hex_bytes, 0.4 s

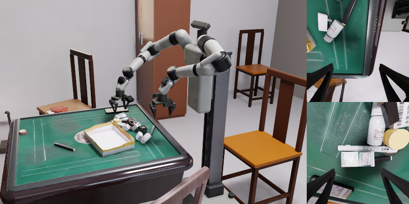R -217 758 1937, -3 100 -4, -66 -5 -75, 89. L 50 677 1634, 0 100 0, 94 0 35, 89. Camera 840, 0 34 94, 100 0 0

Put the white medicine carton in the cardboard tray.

7FE7FC97D8008008000389257DE8D98187FB91D249
